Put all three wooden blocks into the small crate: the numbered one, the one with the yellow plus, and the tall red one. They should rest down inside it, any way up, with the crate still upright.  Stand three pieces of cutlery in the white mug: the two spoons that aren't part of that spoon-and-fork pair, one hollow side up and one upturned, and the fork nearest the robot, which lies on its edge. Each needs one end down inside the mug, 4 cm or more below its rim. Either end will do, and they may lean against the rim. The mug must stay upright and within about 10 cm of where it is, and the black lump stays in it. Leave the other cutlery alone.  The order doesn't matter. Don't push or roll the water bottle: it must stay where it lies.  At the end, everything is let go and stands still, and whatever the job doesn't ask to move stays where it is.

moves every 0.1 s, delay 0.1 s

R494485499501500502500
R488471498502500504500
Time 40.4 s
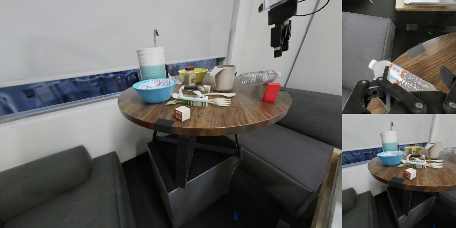C527 R614512381529595493426517435087e640431276

R478451495503501507500
R470436491504501510500
R463428488504501511500
R459427487505501512500
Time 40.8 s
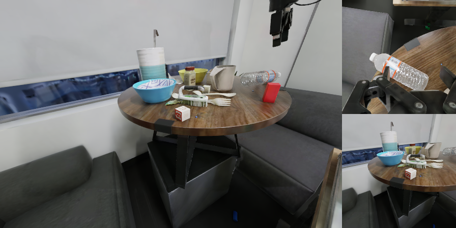C527 R607498381521598497424514436087e641432274

R454432486504502512500
R450436485504502512500
R445442485503503511500
R441446485503503511500
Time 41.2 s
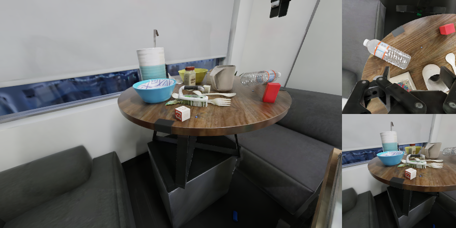C527 R593479377509600503423509437087e642432271

R445456486502503510500
R453467488501502508500
R462476492500502506500
R469482494499502504500
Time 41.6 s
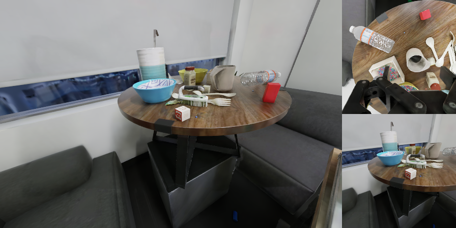C527 R579468373499600508422504438087e641432271

R477487496499502503500
R480489497499502503500
R481490497499502503500
R482490497499502503500
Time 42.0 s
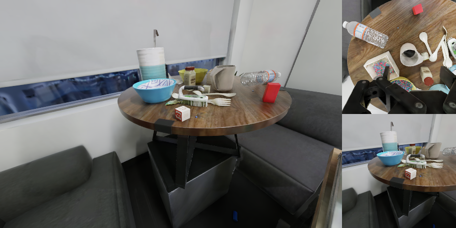C527 R574465372497600508421503438087e640432272

R482491497
R483491497
R483492498
R483492498499501502500
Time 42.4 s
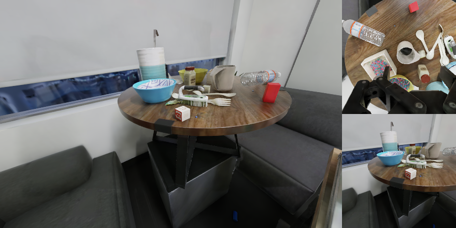C527 R571464371496600509421502439087e640432273

R485492498
R488493498
R490494499
R492494499
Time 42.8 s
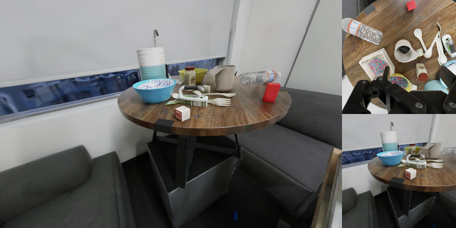C527 R569463371495599509421502438087e639432273

R492495499
R493495499
R493495499
R494496499
R496497499
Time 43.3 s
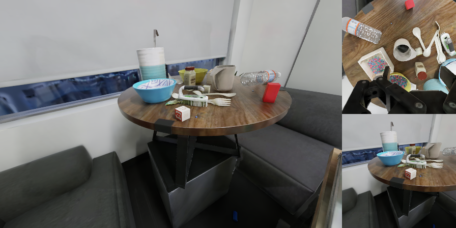C527 R567463371494599509421501439087e639431274

R499499498
hold
hold
hold
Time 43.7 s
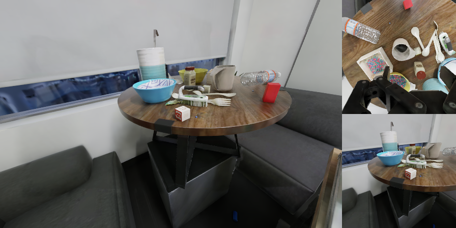C527 R566462371494600508420500439087e638431275

hold
hold
R492510493500500500476
R483519485500501500476
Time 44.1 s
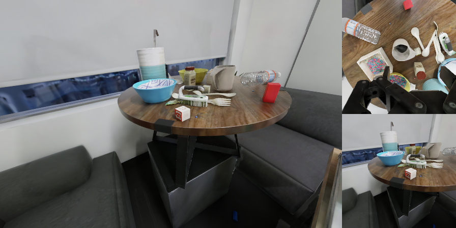C527 R566462371494600508420500439085e638431275

R483520486500501500478
R480526484501501500488
R478530483
R475533481501501501500
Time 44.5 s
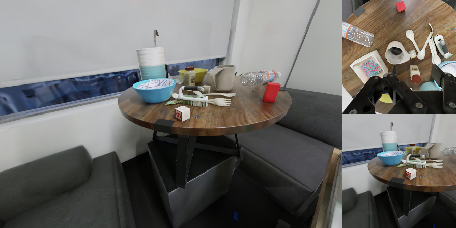C527 R560468365496600506420500440063e638431274

R474536478
R475536477501501500500
R475536477
R484527484
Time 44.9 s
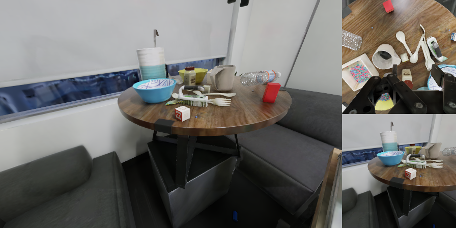C527 R550477358497600504420500440063e637431274

R484527485
R482529484501501501500
R478533481
R483527485
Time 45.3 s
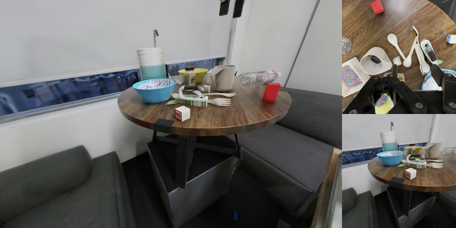C527 R544484352497600503420500441063e637431273

R482529485501501501500
R480531485
R476535483501502500500
R482528488
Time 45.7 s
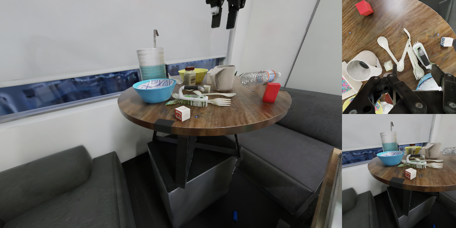C527 R538492347498600503419500441063e636431273

R480530487
R479531486500501501500
R475535483
R482528487
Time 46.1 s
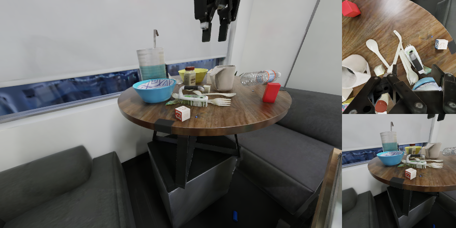C527 R531499341498600502419500442063e633431275

R481529487501501500500
R480531486
R476535483500501500500
R482529487
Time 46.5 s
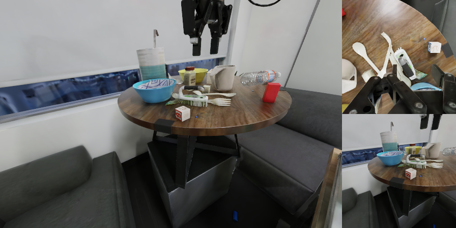C527 R524507336499600501418500442063e630431277

R481530487
R480531487
R477535484500501501500
R483529488
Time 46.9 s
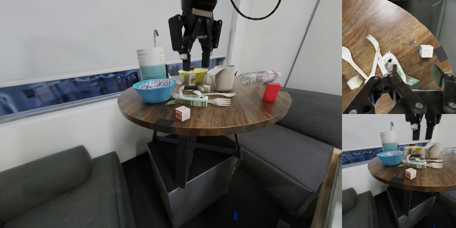C527 R518514330500600500418500443063e626431280

R483531488
R481533488
R480536487502501500500
R486530490
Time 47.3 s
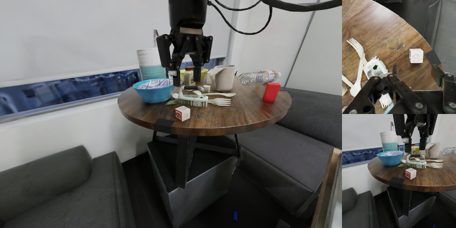C527 R511522325500600497417498444063e622431284

R492530497
R498529503504499500500
R501528506504499500500
R503527506504499500500
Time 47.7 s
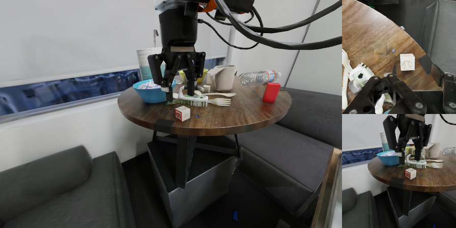C527 R508530322500600496417498444063e618431287

R504523506504499500500
R504519506505499500500
R505517506505499500500
R505516505505499500500
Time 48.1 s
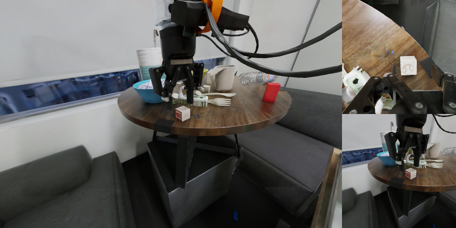C527 R508534322500600496417498445063e617432288

R505515505505499500500
R505516505505499500500
R505514505504499500500
R505511505504499500500
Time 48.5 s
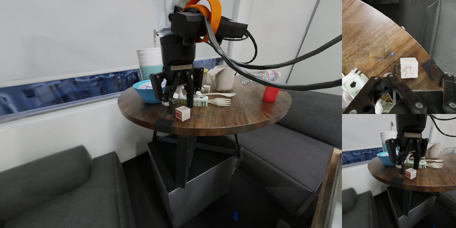C527 R508537322500600496417498445063e616432289

R505508506504499500500
R505507506505499501500
R505506506505498501500
R505506506505498500500
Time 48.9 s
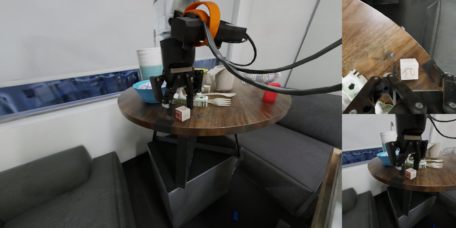C527 R508538323500600497417498445063e616432289

R506505504504499500500
R504502502
R503500501
R503498501
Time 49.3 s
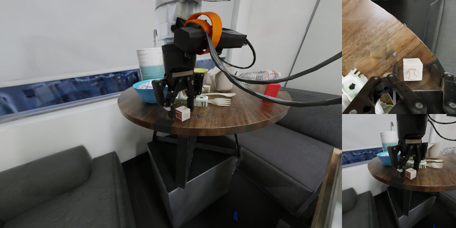C527 R509540324500600499417500444063e616432289

R502497500
R501497500
hold
hold
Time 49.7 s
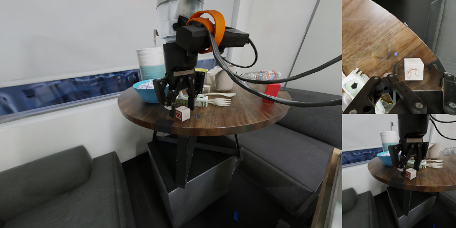C527 R509539324500600500417500444063e616432288

hold
hold
hold
R500501500499500500460
R500501500499500500460
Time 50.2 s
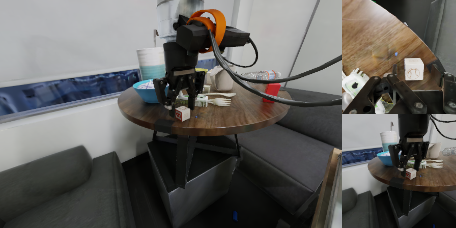C527 R509539324500600501417500444061e617432288

R500501500499500500460
R500500500499500500460
R500500500499500500460
R499500500499500500466
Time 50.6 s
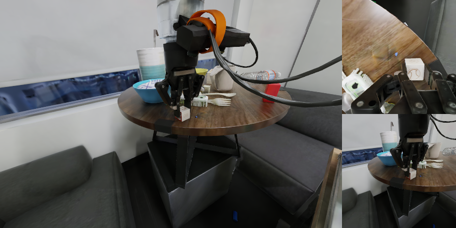C527 R509539324500600501417500444030e617432288

R500500500499500500469
R499500500499500500469
R499500500499500500469
R499500500
R499500500
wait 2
R500486500
R500472500
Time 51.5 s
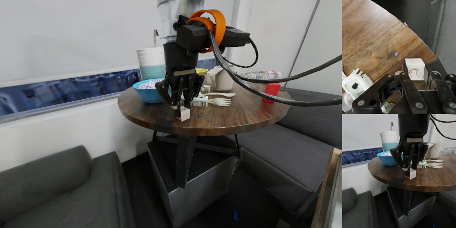C527 R509539324500600500417500444030e617431288

R505453509500496500490
R510438517500494500490
R520435531501492500490
R527438542501491500490
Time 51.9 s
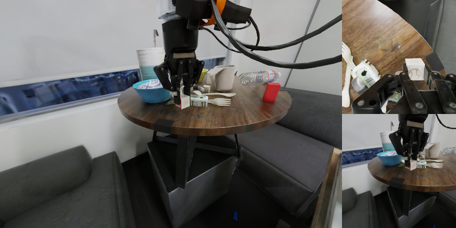C527 R511526328500600499419500442030e620431286

R529453545500491500490
R527467542500491500490
R525476539500492500490
R517485526500493500490
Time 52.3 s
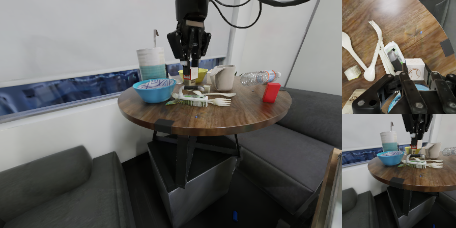C527 R519514343500600500423500436030e623431285

R518486527500493500490
R519486530500493500490
R523485536500493500490
R519487530501494500490
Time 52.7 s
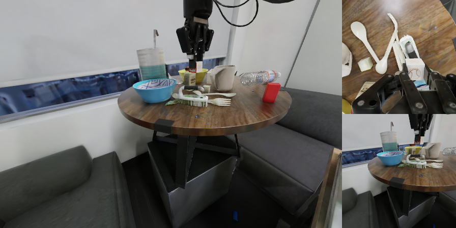C527 R524511352500600499426499433030e624431286

R519488531501494500490
R520489533501493499490
R522489538501492499490
R518491533501494499490
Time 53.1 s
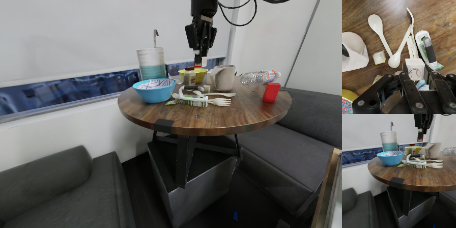C527 R530509361499600499429498429030e625430287

R519493535502494498490
R519495538502493498490
R521495543502492498490
R518495536502493498490
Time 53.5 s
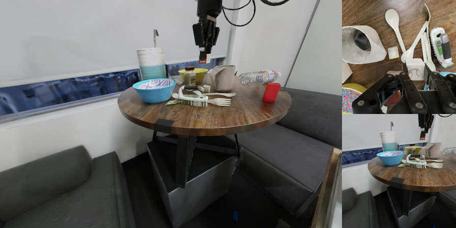C527 R536507371498600499433497426030e624431290

R519496538501493497490
R520496540502493497490
R522496544502492497490
R518496537502493497490
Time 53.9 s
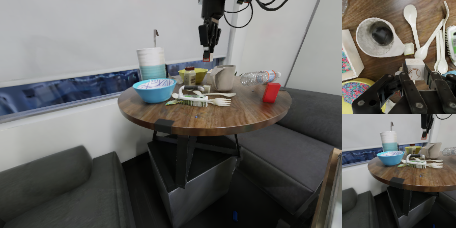C527 R542507382498600499436498423030e624431293

R518497538501493497490
R519498540501493497490
R522499545502493497490
R518499538502494497490
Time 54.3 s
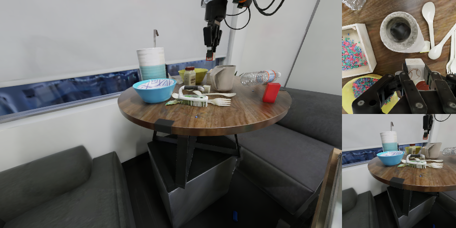C527 R547507392498600498440498420030e622432298

R518501539502493498490
R519502541502493498490
R521503545502492498490
R518502539502493497490
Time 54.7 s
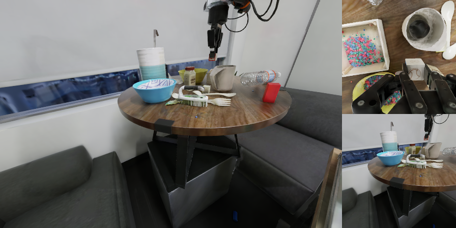C527 R553509402498600498444497417030e621433303

R517506540502493497490
R517509541502493497490
R519512545502492498490
R516509538502494498490
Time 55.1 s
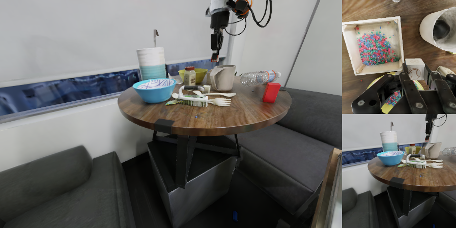C527 R559512412498600498448497415030e619434309

R514516537503494498490
R512523536503494498490
R512529536503493498490
R509524530503494498490
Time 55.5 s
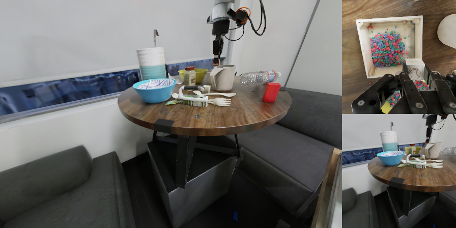C527 R563519420499600497451497413030e618437315

R506525524503496498490
R503524518503497498490
R501523514504497499490
R501521511504497499490
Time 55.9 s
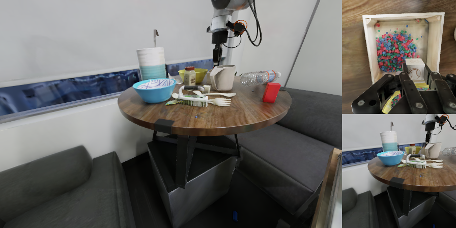C527 R564527424499600497452496412030e617439319

R503518508504497499490
R503515506503497498490
R504512505503497498490
R503510505503497498490
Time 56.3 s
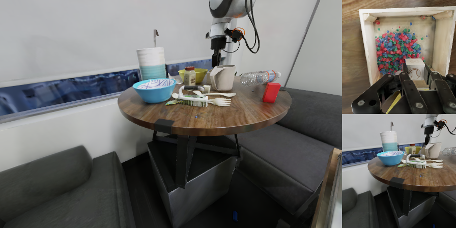C527 R564532425499600497452496412030e616440321

R503510506504497499490
R503510506504497499490
R503510505504497499490
R503508505503497498490
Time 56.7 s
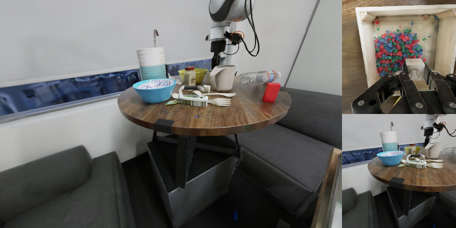C527 R564535425499600497453497412030e616440321

R503505505503497498490
R503502506503497498490
R503501506504497499490
R503500506504497499490
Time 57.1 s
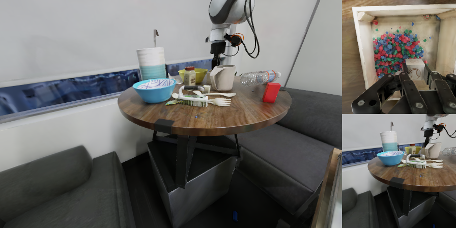C527 R564536425499600497453497412030e615440322

R503500506504497498490
R503500503503498498490
R502500501
hold
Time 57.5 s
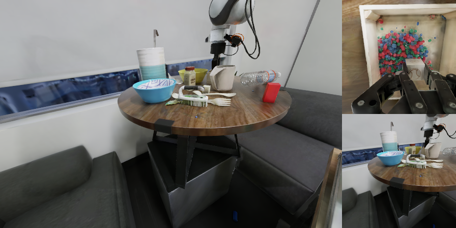C527 R565537426500600500454500411030e616440322

R500499499
R499498498
R499498498
R499498498
R499498498
R500499498
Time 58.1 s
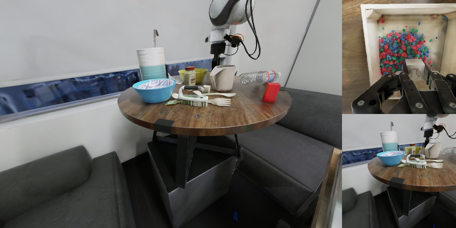C527 R565537426500600500455500411030e616440321

hold
hold
hold
hold
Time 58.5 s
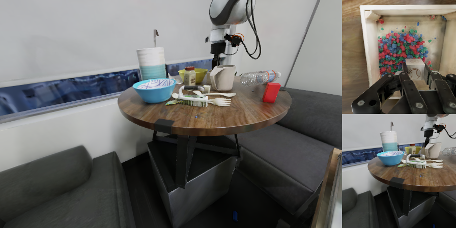C527 R565536426500600500455500411030e616440321

hold
R500500500500500500514
R500500500500500500511
R500500500500500500511
R500500500500500500506
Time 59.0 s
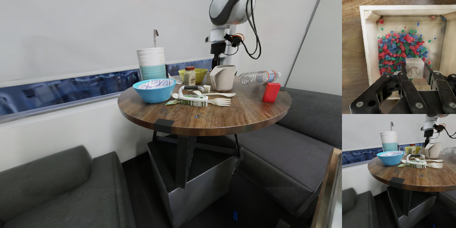C527 R565536426500600500455500411041e616440321

hold
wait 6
R500484500
R500469500
R499449498499499500522
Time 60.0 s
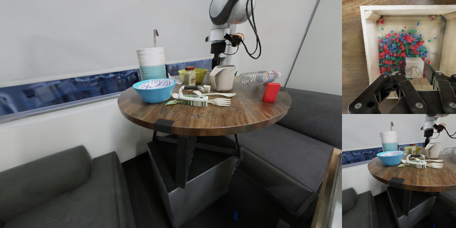C527 R565534426500600501455501411041e616439320

R498434496498497499522
R490432484498495498520
R482437473498493498511
R477459464498492498500
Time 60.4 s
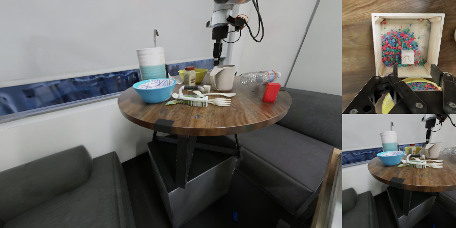C527 R563515422501600501457501409063e618437315

R475478460498492498500
R477492459498494497500
R479504458497495497500
R481510457497496497500
